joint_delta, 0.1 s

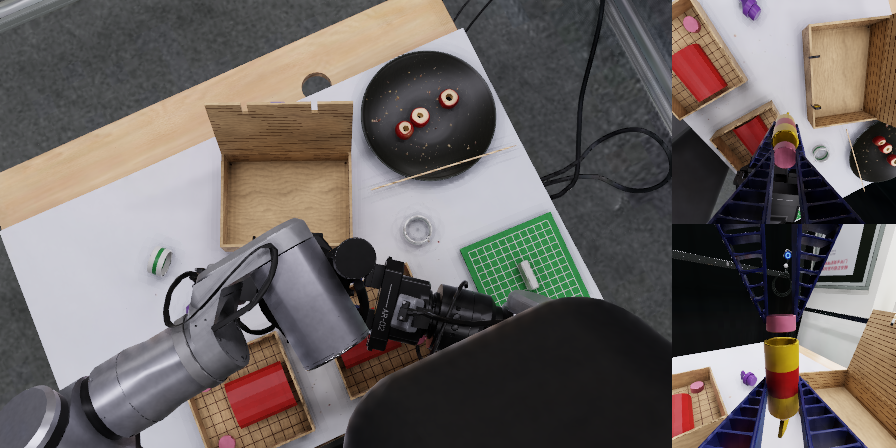R joints 1 -9 28 -49 27 -61 -79, 258 17 137, 61 79 8, 78 -62 11, 30. L joints -48 27 -59 -117 42 103 -54, 256 27 204, 12 2 -99, 86 -50 10, 23. Camera 171 29 1129, 15 -7 -99, -43 -90 0

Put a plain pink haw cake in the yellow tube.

R500500500500500500500488 L484513480507514474486487
